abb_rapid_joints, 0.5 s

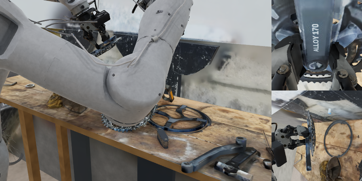R joints -26 -47 62 -95 20 27 56, 548 -125 306, 53 80 -29, 32 -51 -80, 120. L joints -39 -49 24 -98 21 -38 -40, 501 104 200, 38 -33 -87, -88 16 -44, 32. Camera -110 -767 360, 64 70 -32, 74 -67 0
T_ROB_R: MoveAbsJ [-26.3,-47.2,62.1,-95.3,20.2,26.8,55.6], vmax, fine, tool0;
T_ROB_R: g_MoveTo 119.9;
T_ROB_L: MoveAbsJ [-38.8,-48.9,24.5,-98.5,20.8,-37.8,-39.7], vmax, fine, tool0;
T_ROB_L: g_MoveTo 32.3;

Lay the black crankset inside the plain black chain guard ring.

T_ROB_R: g_MoveTo 120.2;
T_ROB_L: MoveAbsJ [-36.9,-63.8,30.3,-80.9,-3.0,-40.1,-56.5], vmax, fine, tool0;
T_ROB_L: g_MoveTo 0.0;
